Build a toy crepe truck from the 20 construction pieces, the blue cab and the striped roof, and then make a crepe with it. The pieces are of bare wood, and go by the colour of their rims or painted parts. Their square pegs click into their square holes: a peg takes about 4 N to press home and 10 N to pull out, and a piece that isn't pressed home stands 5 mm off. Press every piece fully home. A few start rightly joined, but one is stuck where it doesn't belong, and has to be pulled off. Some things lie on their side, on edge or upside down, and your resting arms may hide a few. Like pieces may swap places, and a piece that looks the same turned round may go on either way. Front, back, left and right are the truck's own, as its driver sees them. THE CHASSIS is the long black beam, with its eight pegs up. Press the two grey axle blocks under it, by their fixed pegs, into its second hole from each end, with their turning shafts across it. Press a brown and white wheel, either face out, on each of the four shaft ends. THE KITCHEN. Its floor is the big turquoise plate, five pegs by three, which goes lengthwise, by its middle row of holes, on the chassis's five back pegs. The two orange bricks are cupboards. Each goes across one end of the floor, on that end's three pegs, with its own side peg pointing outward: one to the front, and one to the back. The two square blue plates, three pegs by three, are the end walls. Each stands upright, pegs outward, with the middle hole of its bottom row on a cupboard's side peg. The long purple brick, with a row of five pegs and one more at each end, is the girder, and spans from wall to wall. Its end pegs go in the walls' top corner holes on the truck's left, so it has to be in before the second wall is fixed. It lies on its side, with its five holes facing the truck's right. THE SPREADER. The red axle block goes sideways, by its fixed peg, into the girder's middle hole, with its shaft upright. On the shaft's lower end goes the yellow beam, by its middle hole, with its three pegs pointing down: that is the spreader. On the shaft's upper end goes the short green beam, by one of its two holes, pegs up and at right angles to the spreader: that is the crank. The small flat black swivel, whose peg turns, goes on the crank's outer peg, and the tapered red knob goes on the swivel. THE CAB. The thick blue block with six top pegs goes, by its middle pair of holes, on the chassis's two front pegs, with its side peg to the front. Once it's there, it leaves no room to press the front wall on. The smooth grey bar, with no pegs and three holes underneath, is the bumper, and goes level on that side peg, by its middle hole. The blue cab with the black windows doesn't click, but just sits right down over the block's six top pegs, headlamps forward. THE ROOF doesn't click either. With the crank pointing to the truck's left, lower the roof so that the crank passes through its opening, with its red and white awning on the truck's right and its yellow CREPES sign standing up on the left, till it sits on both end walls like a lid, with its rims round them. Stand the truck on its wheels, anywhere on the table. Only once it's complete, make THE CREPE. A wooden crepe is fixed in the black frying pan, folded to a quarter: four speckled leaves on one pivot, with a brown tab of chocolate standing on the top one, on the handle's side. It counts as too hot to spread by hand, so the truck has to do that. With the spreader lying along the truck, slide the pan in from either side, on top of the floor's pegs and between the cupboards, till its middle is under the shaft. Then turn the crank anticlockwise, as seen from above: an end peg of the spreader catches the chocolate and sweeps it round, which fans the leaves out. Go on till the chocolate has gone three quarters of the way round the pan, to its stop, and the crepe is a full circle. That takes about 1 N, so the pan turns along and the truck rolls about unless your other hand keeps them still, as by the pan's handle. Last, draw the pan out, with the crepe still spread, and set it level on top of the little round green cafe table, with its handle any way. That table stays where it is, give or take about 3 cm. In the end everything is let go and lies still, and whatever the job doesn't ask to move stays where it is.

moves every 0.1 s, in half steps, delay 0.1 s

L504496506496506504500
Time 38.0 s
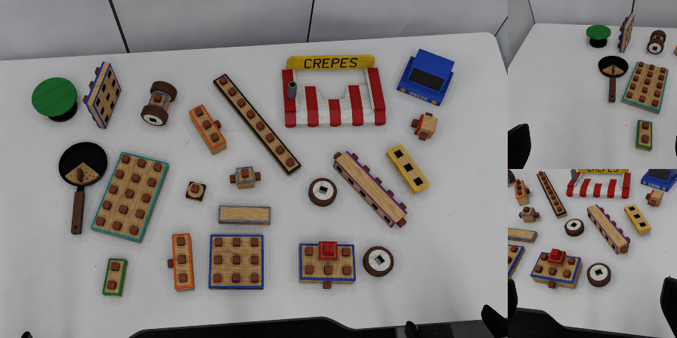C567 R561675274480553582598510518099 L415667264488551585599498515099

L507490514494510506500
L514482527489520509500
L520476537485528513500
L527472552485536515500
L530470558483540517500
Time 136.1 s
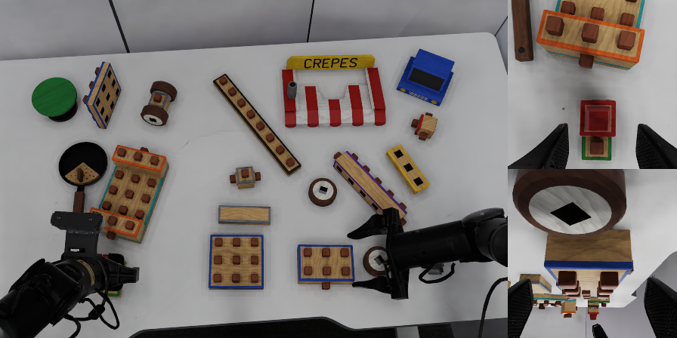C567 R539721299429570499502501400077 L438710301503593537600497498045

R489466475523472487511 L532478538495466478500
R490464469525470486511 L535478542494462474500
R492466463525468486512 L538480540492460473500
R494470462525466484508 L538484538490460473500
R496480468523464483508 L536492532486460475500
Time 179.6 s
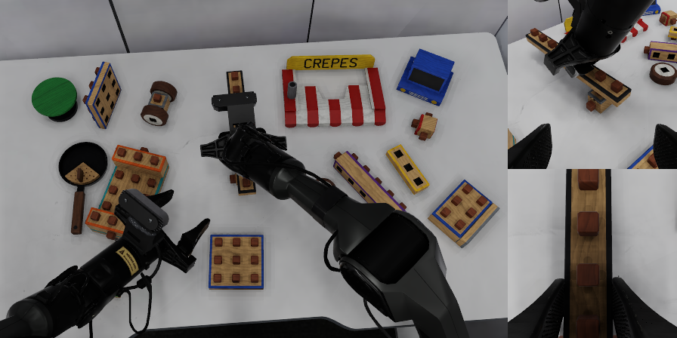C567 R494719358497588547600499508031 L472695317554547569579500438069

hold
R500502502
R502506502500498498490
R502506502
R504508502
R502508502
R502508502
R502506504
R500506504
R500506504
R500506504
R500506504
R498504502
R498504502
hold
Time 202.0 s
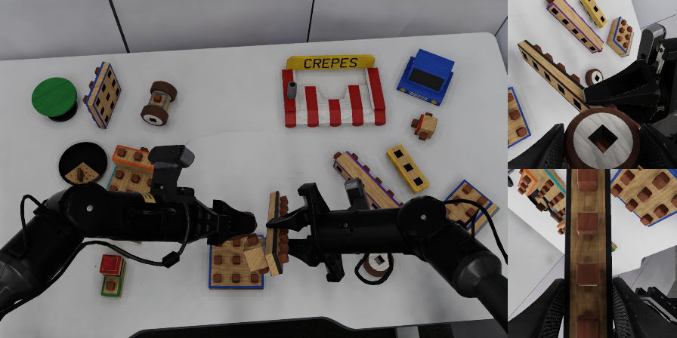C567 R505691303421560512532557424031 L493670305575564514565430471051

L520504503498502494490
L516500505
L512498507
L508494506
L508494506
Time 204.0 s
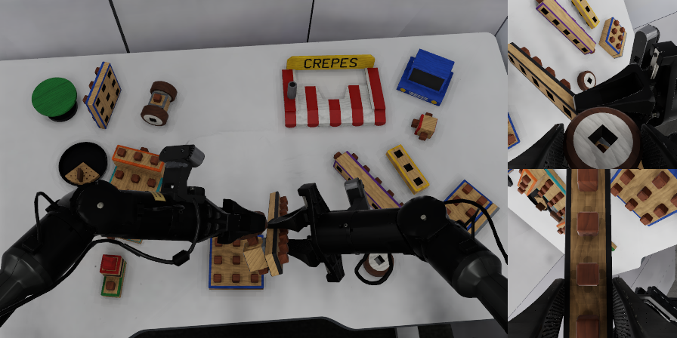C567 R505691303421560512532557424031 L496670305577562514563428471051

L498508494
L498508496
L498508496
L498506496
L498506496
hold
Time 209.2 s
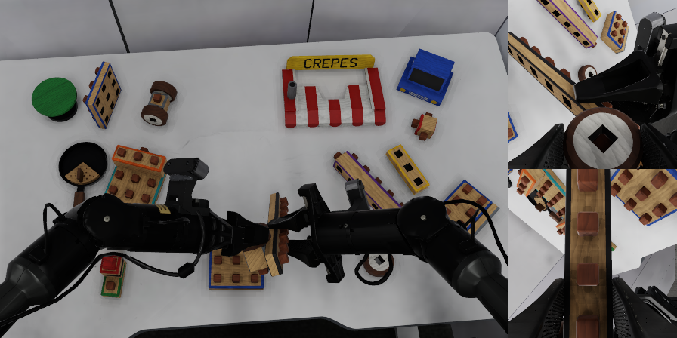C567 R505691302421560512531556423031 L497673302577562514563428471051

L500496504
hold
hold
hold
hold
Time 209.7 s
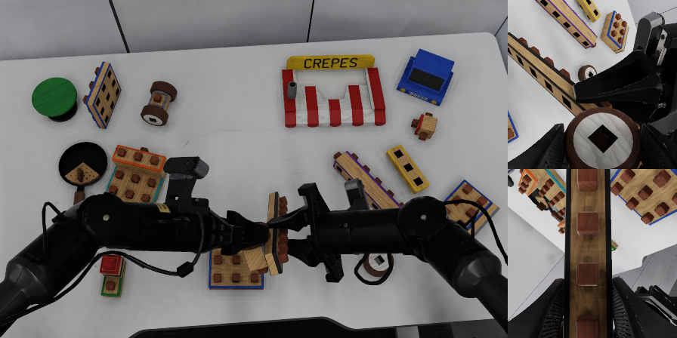C567 R505691303421560512531556423031 L497673302577563513563428471051

L500500502502498500516
L500500502502498500516
L500500502500498500513
hold
hold
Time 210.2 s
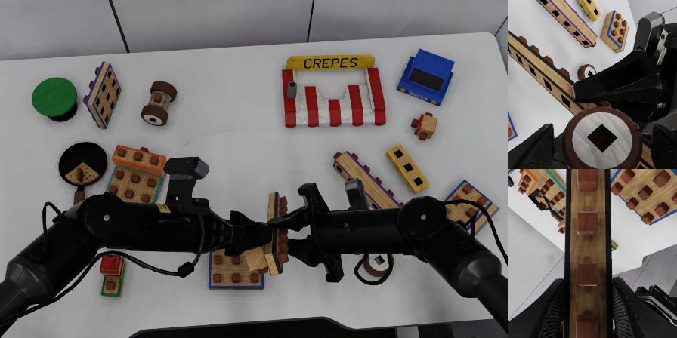C567 R505691303421560512531556423031 L497673302577563513563428472065

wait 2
L488492497
L476482495
L458468491
L445460489
L458470491
L478484495
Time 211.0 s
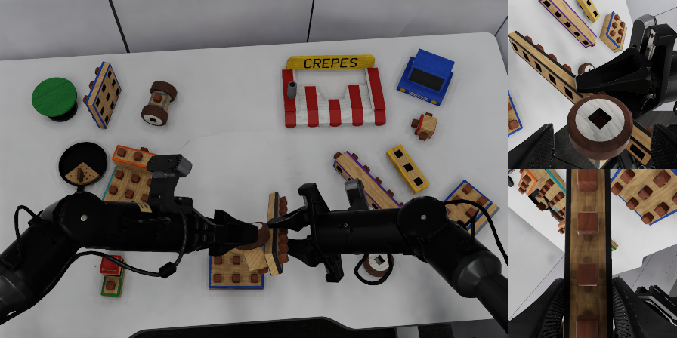C567 R505691303421560512531556423031 L490668301577562513563428472065

L492494500
L496494502
L496494504
L496494504
L496496502
L498498502
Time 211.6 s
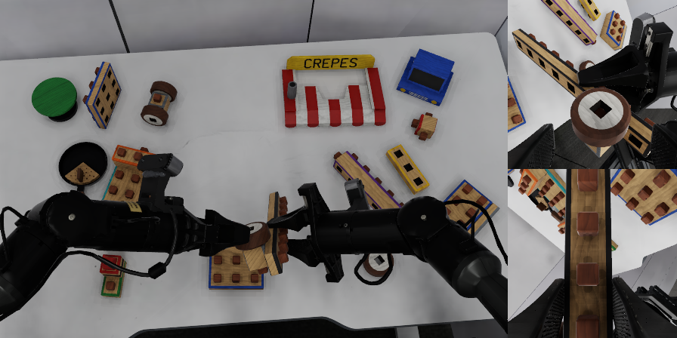C567 R505691303421560512531556423031 L489667301577563513563428472065

L498498500
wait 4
L484502507506498502500
L467504514510496503500
L443508523516494505500
L426514524519494509500
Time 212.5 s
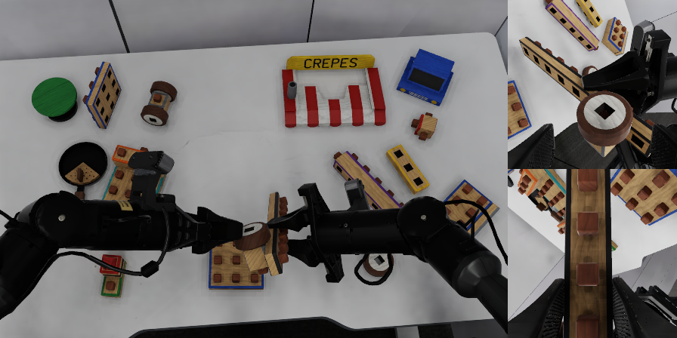C567 R505691303421560512531556423031 L484667303576562519565430470065

L443512517516496507500
L441512512515496509500
L433514510517496509500
L427514510517494511500
R494500504498502502490 L421516509519494513500
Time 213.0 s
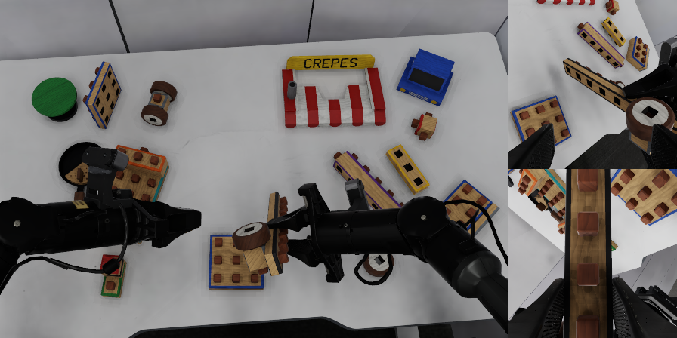C567 R505691303421560512531556423031 L469668307571563531571438465065

R488498507494504504490 L420516505519492513500
R485496509494506504490 L424518501519494515500
R475494516490510507490 L424520497519494517500
R468490524487514511490 L420522495519494519500
R466490526485516511490 L424522491519494517500
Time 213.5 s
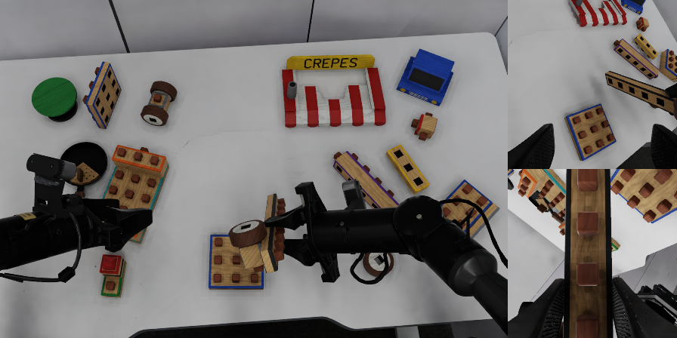C567 R502690304420559513525553419031 L451670308560565547580453462065

R462490528483518513490 L425524487519494519500
R456490529479520515490 L423524483519492521500
R458490527479520513490 L433520482515492519500
R456490529479520515490 L433524478515492523500
R452492529477522515490 L429526474514492525500
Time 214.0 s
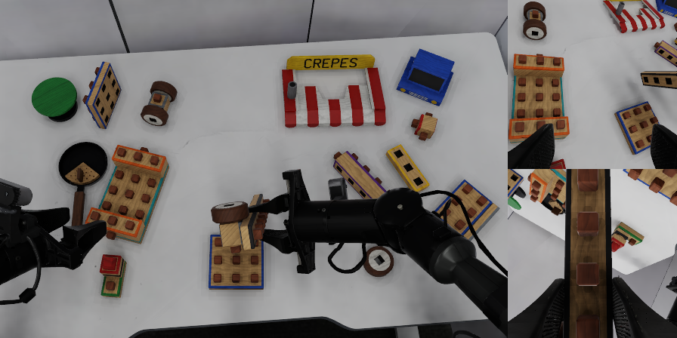C567 R495689308418555516512544411031 L436673305548566558588469464065

R458494525479520513490 L441526474513494523500
R456496525477520513490 L442530470512494525500
R452496525475522514490 L438534466512492529500
R461496522479518513490 L452528471509494523500
R463496520481518513490 L458528471507494522500
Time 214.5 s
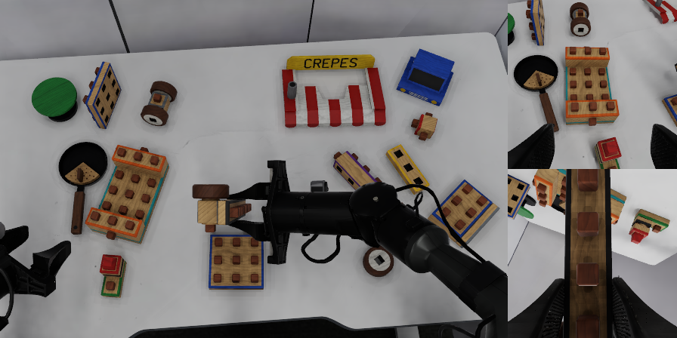C567 R486689312416551520496530405031 L422678298529567568595491469065

R461498518479518511490 L460528469507494522500
R477482521487514511490 L467524480501496522500
R495466522497512512490 L476516495495498520500
R512442525509510513490 L479498519495496524500
R524422530515512515490 L472484538498490528500
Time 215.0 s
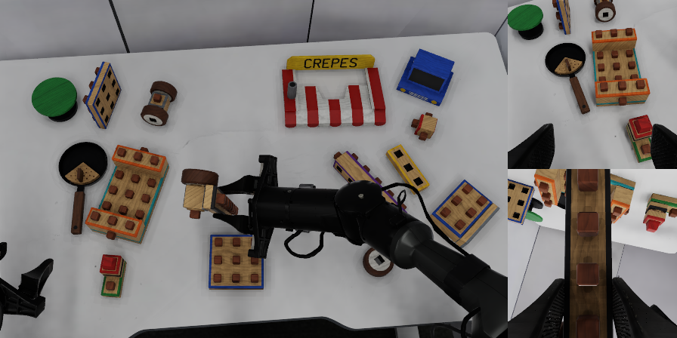C567 R484685315415547525486525404031 L417680296517571569595508469065

R520436525513510511490 L476484535503490522500
R525434524513510511490 L483492547503492516500
R529428524515510511490 L492500562501496514500
R532424526517510513490 L496502568501496512500
R535422522517512513490 L508508573503498512500
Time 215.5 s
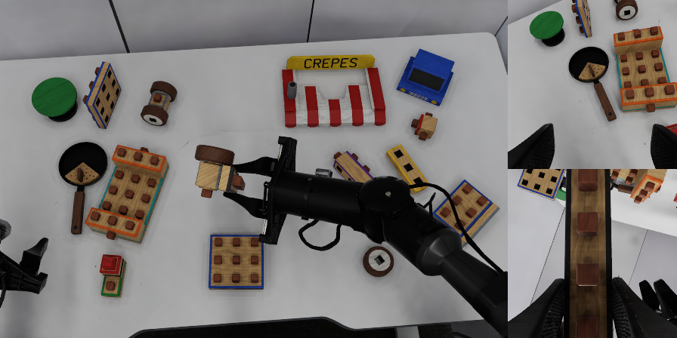C567 R490672319415539535478534409031 L416678306506571570594520471065

R535420518519510513490 L523516578503504510500
R535418514519510513490 L531520580504506508500
R533426512517510511490 L543522575506508506500
R530434508515508509490 L554522569506510504500
R530438508513508509490 L560518568508512502500
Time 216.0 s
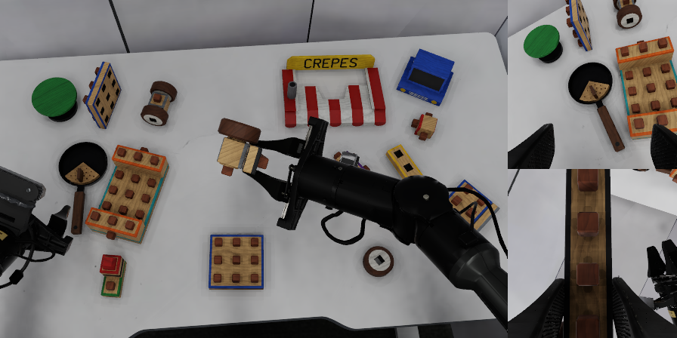C567 R496659321415529545469542415031 L424684320507572569590525465065

R520456507510506507490 L568518560510514503500
R510472507506502504490 L575518555510516501500
R504484504 L579518549510518499500
R502486504 L582518543510520497500
R500486504 L586516537510520495500
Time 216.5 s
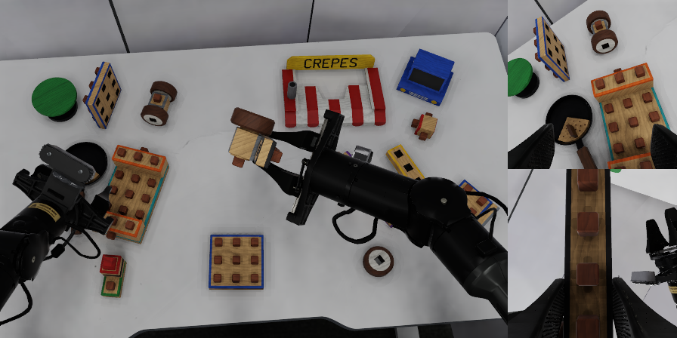C567 R498656322416527547467543416031 L437688328514569571585528456065

R500486502 L588516533508520495500
R498488500 L593516526508518493500
R498494500 L593518520506518492500
R498496498 L593518514506518492500
L594518508506520492500
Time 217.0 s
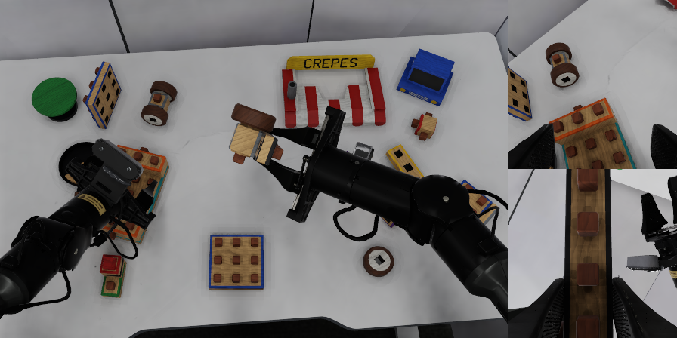C567 R498655323416525547467544417031 L457693332528566570579526444065

L594518504507522490500
L594518500505522490500
L594518496503522488500
L595518490503522488500
L595520486503524488500
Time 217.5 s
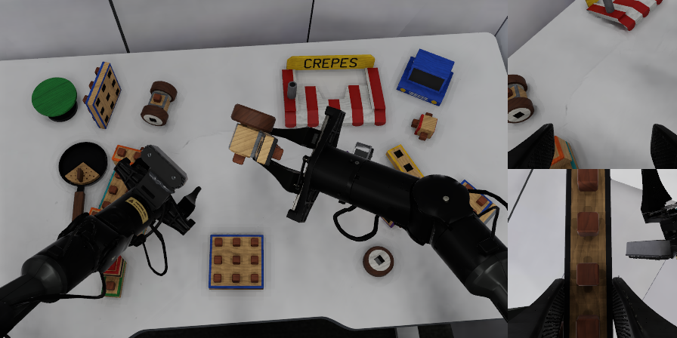C567 R498655322415525547467544417031 L472696331539563567572524435065

L597520486503524488500
L597518486501522488500
L597518486501522488500
L597518484499522486500
L597520482499522486500
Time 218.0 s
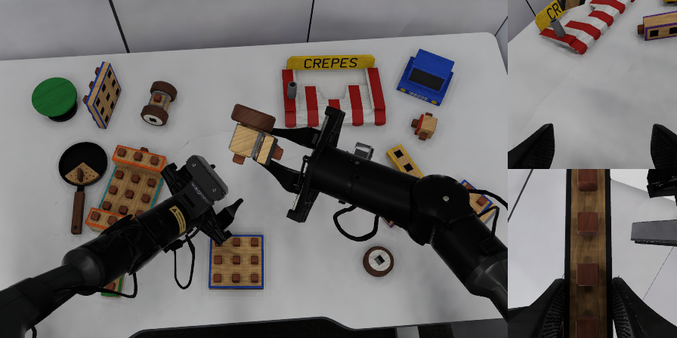C567 R498655322415525547467544417031 L490701328552561560563520425065

L597520480499522486500
L596520476499522488500
L594522472497522488500
L592522468497522488500
L591524461497522488500
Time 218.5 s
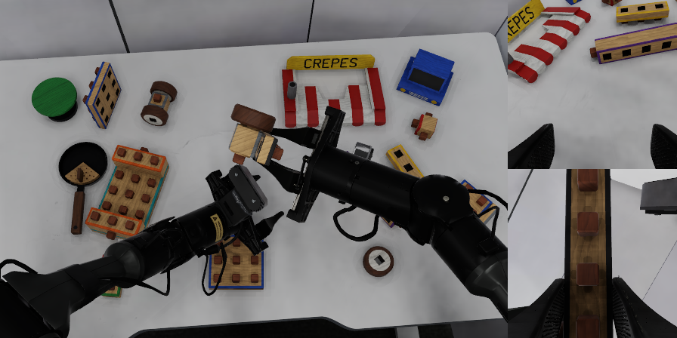C567 R498655322415525547467544417031 L509706323565558549551514415065

L589526457495522488500
L589526455495522488500
L585528451495522488500
L583528447495522488500
L580528445493522488500
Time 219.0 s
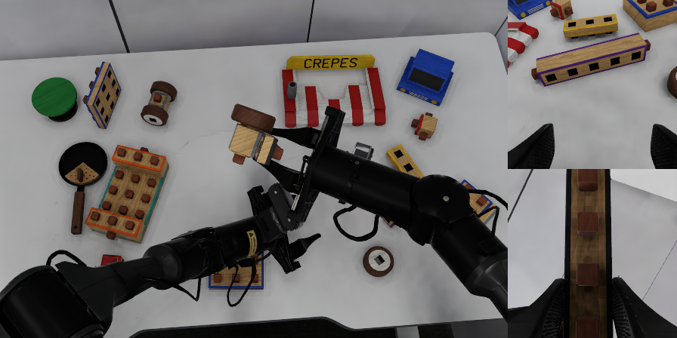C567 R498655322415525547467544417031 L525712315575555538540509409065

L578528443491522487500
L570528442491522489500
L559526446493520492500
L551520453495516492500
L536512466496512494500
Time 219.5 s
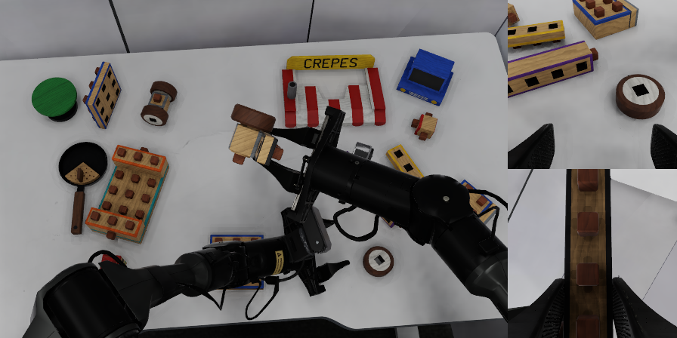C567 R498655322415525547467544417031 L535717307580553527530503405065

L532512474496508494500
L529512478496508496500
L529514480496506496500
L527512480496506496500
L523512481496506496500
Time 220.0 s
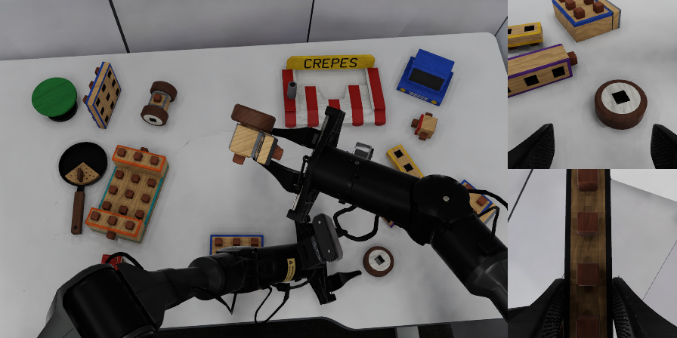C567 R498655322415525547467544417031 L540720304582552524527502404065

L523510483496506496500
L523510483496506496500
L523510481496506496500
L517508483498506496500
L513504485498504496500
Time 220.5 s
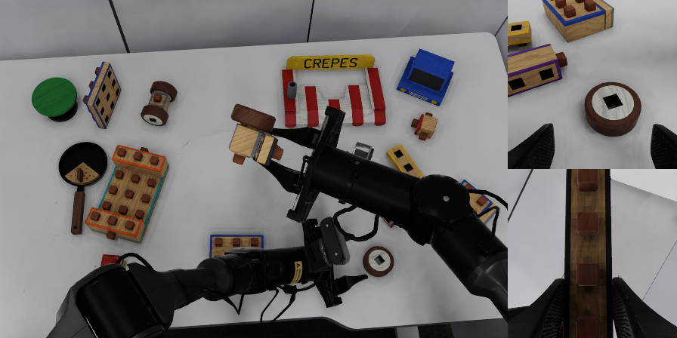C567 R498655322415525547467544417031 L543721303582552522525501403065

L511502487
L511500487
L509500489
L509502491
L506502492
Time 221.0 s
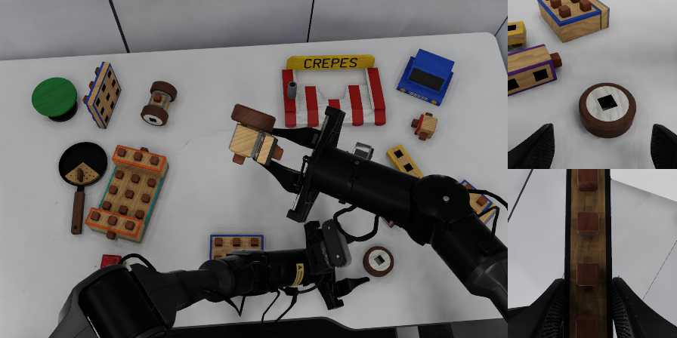C567 R498655322415525547467544417031 L543721302583552521524500403065

L504500494
hold
hold
hold
hold
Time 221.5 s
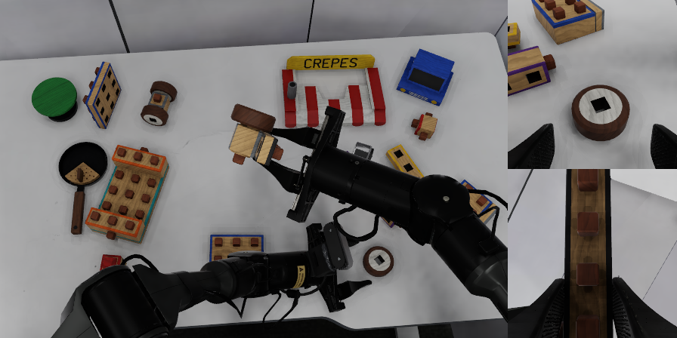C567 R498655322415525547467544417031 L544721301584551520524499403065

L514506505
L526512508
L522512507
L520516505
L518518505
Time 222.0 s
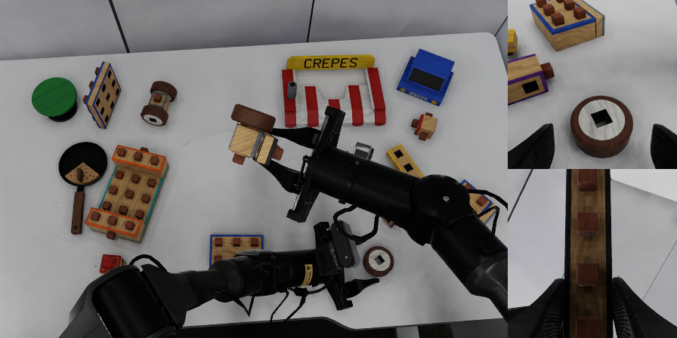C567 R498655322415525547467544417031 L548723303585549520523499403065

L518518505
L510516503
L508514502
L508514502
L510514503
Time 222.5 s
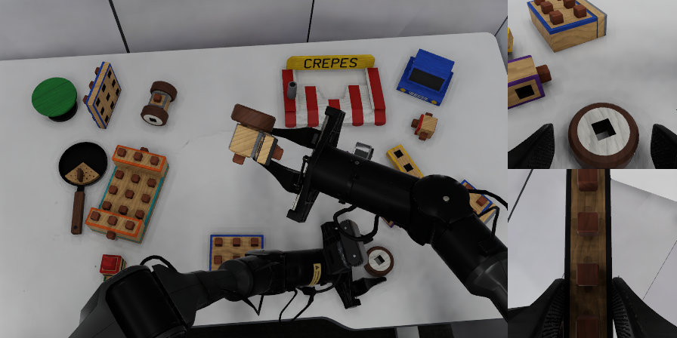C567 R498655322415525547467544417031 L552725303584549520524499403065

L510514503
L510514503
L506512502
L502510500
L498508500
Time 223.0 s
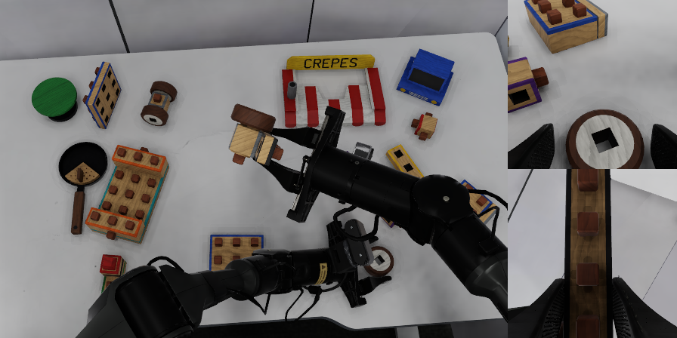C567 R498655322415525547467544417031 L554726304584550520524499403065

L498506500
L496506500500502504460
L496506500500502504460
L498506500500502502460
L496506502502500502460
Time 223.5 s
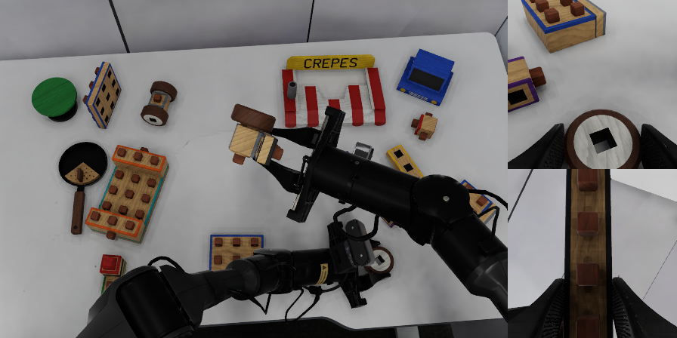C567 R498655322415525547467544417031 L554726303584550519523499403051

L496504502500500502460
L496504502500500502460
L496504502
L498504504
L498504502
L498504502
L498504502
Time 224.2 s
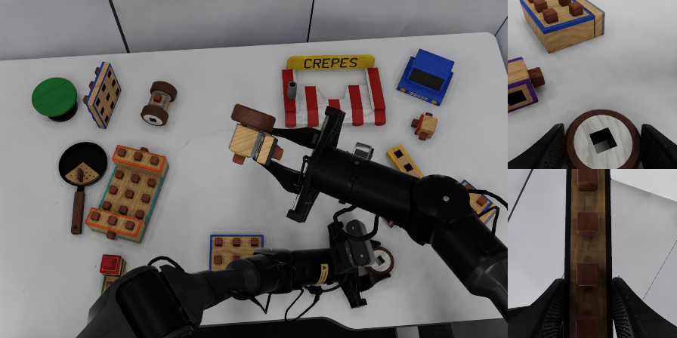C567 R498655322415525547467544417031 L554726303584550519523499403051

L498504502
L498504502
L498504502
hold
L498502502
hold
L498484500
L498466500
L482444503506502502490
L470422504512504501490
L478428501510506497490
L468432498514508495490
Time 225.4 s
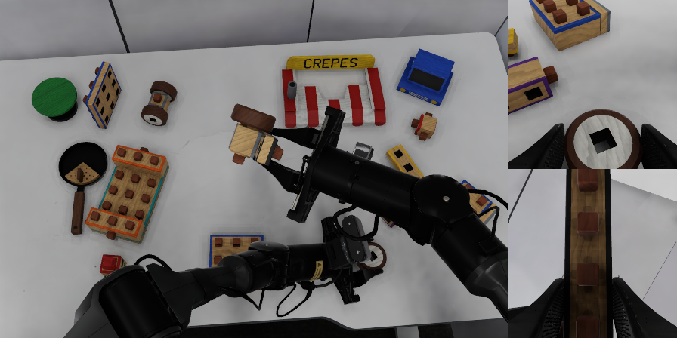C567 R498655322415525547467544417031 L548719305582554521522504403051

L452436495518510495490
L440436494524514497490
L436432492526516496490
L437430486528516496490
L437432482528518496490
